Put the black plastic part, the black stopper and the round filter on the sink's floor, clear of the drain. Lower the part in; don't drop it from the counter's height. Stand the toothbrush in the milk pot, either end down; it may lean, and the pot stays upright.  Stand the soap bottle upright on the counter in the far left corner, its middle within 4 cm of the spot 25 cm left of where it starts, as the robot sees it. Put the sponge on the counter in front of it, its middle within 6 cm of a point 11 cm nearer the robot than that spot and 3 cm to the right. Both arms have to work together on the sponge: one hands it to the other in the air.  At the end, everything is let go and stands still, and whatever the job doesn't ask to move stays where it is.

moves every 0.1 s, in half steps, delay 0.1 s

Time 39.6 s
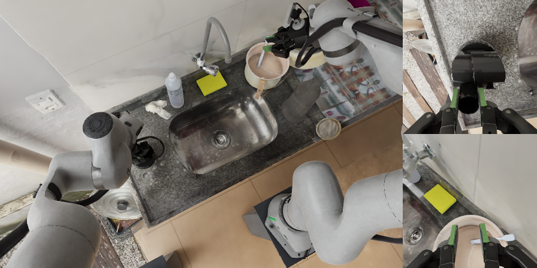C574 R557723402429567522528499596035e615621285 L442740300500600500595500530031e446609201

R504476501
R504474501
R501480503
R499484504
R496488505
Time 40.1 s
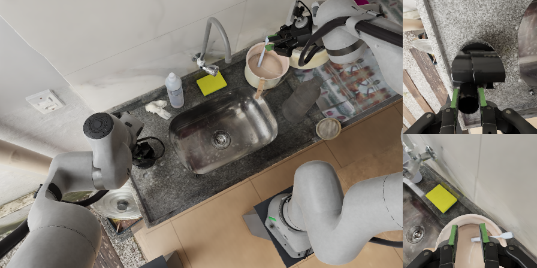C574 R558720402429567521528499596035e614620284 L443740300500600499595500530031e446609201

R496490505
R496490505
R496492505
R496492505
R498492506
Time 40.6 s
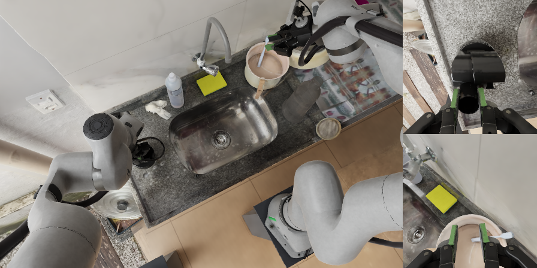C574 R557720402429567522529499596035e614620283 L443740300500600500595500530031e446609201

R499494504
R501496504
R501496504
R501498503
hold
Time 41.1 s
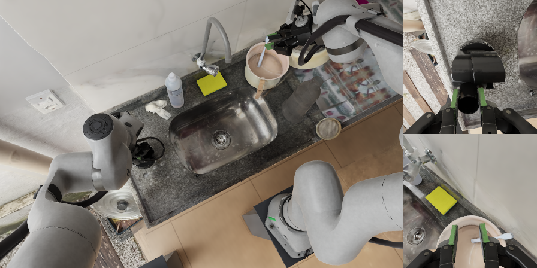C574 R557719402429567522529500596035e613619283 L443740300500600500595500530031e446609201

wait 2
R509496492496508499500
R518492483493516496500
R534486467488528492500
R547488452484536484500
R558496439480544479500
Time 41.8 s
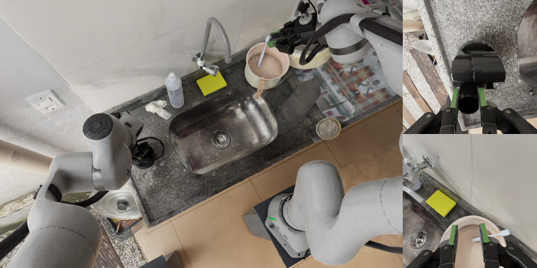C574 R560713401430566527539503592035e610616277 L443740300500600500595500530031e446609201

R564506432476548476500
R568510432476552476540 L515500507500496500490
R570504434478554478540 L529500516
R567488436483552482540 L548500526500490500490
R563474436486552485540 L564500536500488500490
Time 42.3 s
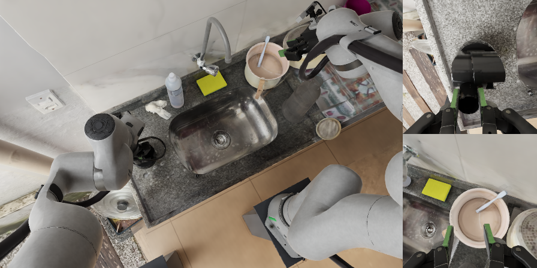C574 R572714390451581533566511574057e600611261 L445740300500600501595500532031e447609202

R561464436490552486534 L578502546500484500490
R559460435490552486524 L583504554497484501490
R557462434492550487514 L586506559497484501490
R555464436492548487505 L587506562497482501490
R538474447495536490500 L564506550496486501490
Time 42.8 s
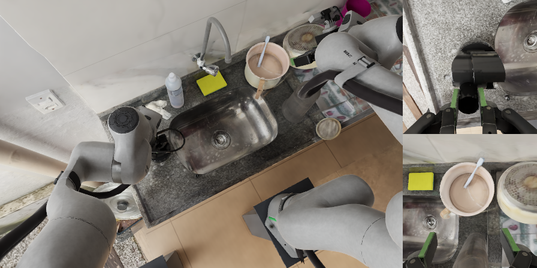C574 R583709381468588536586511550091e598610248 L459739306500600502592499540031e447610205

R537474445493534489500 L564506550496486501490
R539474443489536488500 L566504549495486503490
R533478452493530489500 L552502540495488503490
R538476449491532489500 L562502543493488502490
R542476442490536486500 L567502547493486502490
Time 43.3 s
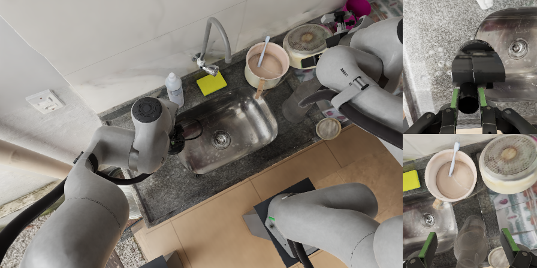C574 R590705373482592535596509528090e592611238 L471740313501600503588498547031e447612213

R535480450491530489500 L554502541495488503490
R540480448492532487500 L562504543495486503490
R548482444489536488500 L567506547494484504490
R538486454493530489500 L553504538494488504490
R550496451490534491500 L552516540494486504490
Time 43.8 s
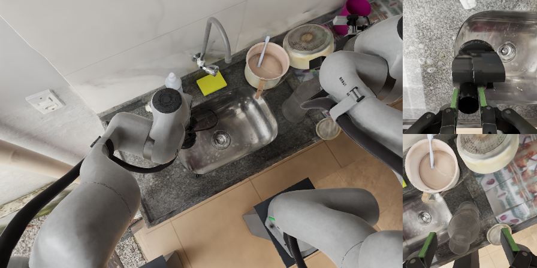C574 R598702365494596529600505506090e587612232 L483740319501600503584498554031e448615220

R558506450487538494500 L550526539495484503490
R570520445484542497500 L543542537495482503490
R579530446484544499500 L537554535495480503490
R564526458488534498500 L524548531495484503490
R565532462488534498500 L515558530497484503490
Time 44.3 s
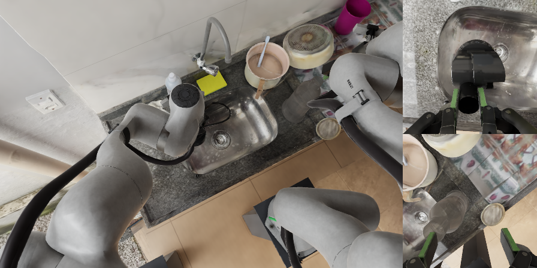C574 R610705356500598519597505478090e582612231 L493746323501600500578499563031e450620228

R567536461485534499500 L509566530499482504490
R557532466487530500500 L506558527501486503490
R564534464487532500500 L505570525501486503490
R571536464485536501500 L503578522501486503490
R562528470487530500500 L501568521501488503490
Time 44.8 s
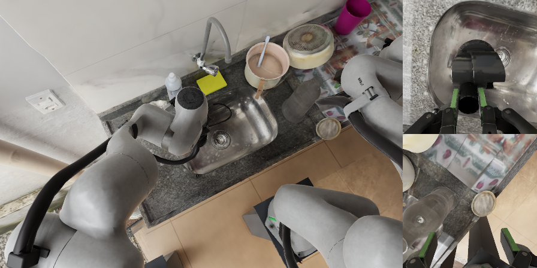C574 R620712349500599510590505457090e581611235 L494757324500600499572500570031e451625236

R567532469485532499500 L501576521501490503490
R571536468485534501500 L501582521501492503490
R561530474485528499500 L501568521501494503490
R554546477487528502500 L502572520
R546562481487530502500 L501576521
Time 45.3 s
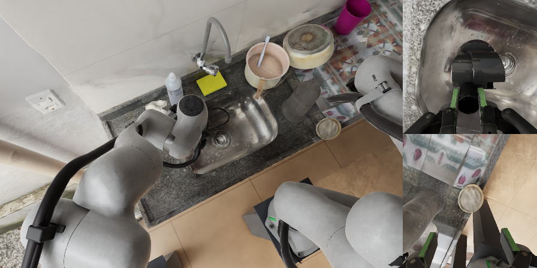C574 R630719342497600502579503439090e582609242 L494770324500600499568501573030e452631242

R535558488489526501500 L501564521
R524570497491522501500 L501562521
R517580507495522503500 L502558520
R509590511497522503500 L501558521
R506572513499516502500 L502544520
